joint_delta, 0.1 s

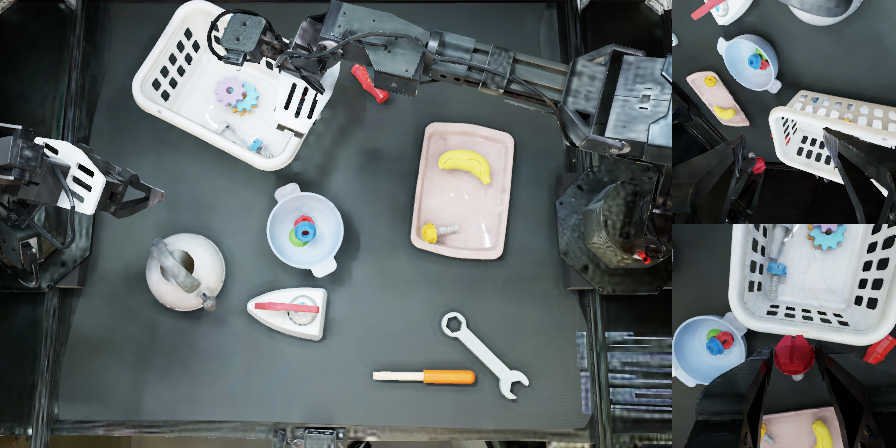R joints -18 20 -19 4 71 1, 140 33 198, 3 28 -96, 95 -30 -5, 32. L joints -2 -44 41 3 63 114, 6 222 253, 1 -51 -86, 48 76 -45, 60. Camera -200 -29 998, 21 1 -98, 1 -100 -1

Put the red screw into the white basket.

R495570414471445575468 L500500500500500500501
